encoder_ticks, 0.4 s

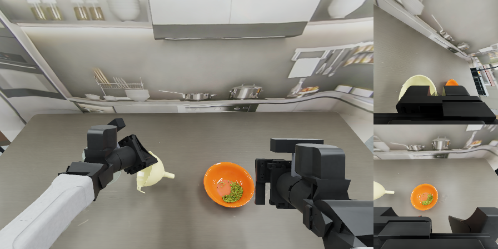R joints -1 73 71 -41 1 0, 338 -230 222, 73 -2 -68, -3 -100 0, 74. L joints -6 102 77 -11 22 -34, 470 86 171, 71 -45 -54, -2 -78 63, 4. Camera 94 -16 694, 72 0 -69, -1 -100 0
2036,2880,2857,1581,2055,2052,74,1979,3206,2926,1925,2299,1666,4

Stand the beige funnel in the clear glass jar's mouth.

2036,2880,2857,1581,2055,2052,74,2021,3154,3085,1776,2209,1805,0
